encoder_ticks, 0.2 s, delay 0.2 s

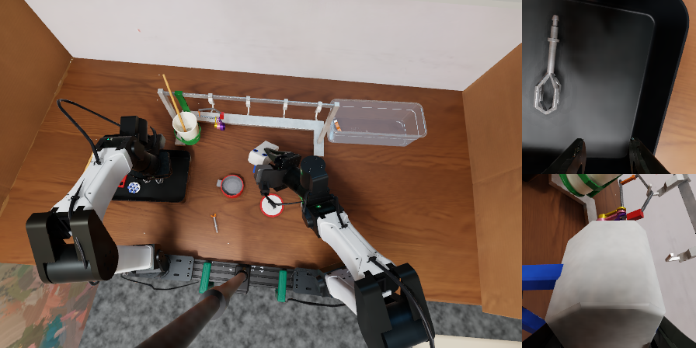R joints 25 75 29 24 -24 -66, 321 -39 182, 62 71 -34, 59 -14 80, 41. L joints 8 86 55 -51 7 -5, 278 273 98, 18 -9 -98, 21 -97 13, 25. Camera 17 -44 871, 34 2 -94, 10 -100 1
2334,2898,2378,2325,1774,1295,41,2145,3022,2670,1471,2128,1992,25

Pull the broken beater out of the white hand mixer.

2334,2898,2378,2325,1774,1295,0,2213,3064,2641,1593,2090,2185,26
